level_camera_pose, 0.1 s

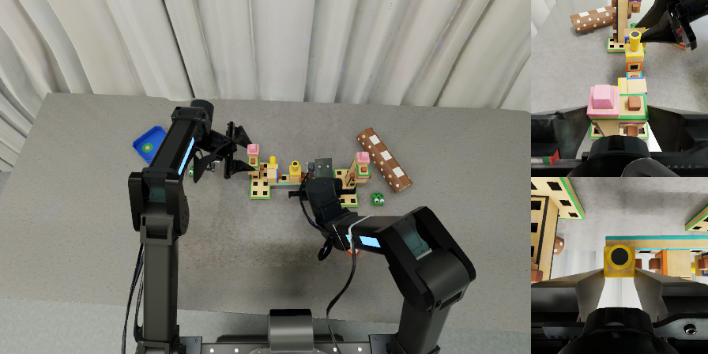R 131 813 385, 2 57 82, -100 4 -1, 31. L -54 784 434, 74 67 -2, -2 0 -100, 63. Camera 936, -2 90 43, 100 2 0
R533703346502557582400504499031 L487696358574567498498500400063

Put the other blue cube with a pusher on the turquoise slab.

R531700348502552585400501502000 L486696358574567498498499400023
